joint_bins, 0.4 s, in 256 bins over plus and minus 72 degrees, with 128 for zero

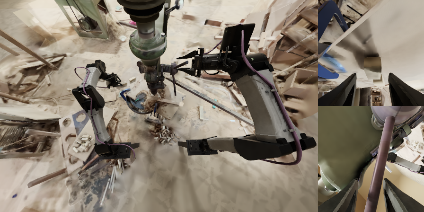R joints 10 90 100 -45 -59 96, 353 -101 418, 27 92 -29, -64 -5 -76, 36. L joints 10 155 141 -70 28 -101, 541 325 34, 18 -45 -87, 94 34 2, 46. Camera 50 1 713, 35 -2 -94, -4 -100 0

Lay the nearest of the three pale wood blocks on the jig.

128 128 128 128 128 128 101 135 114 113 122 124 141 130
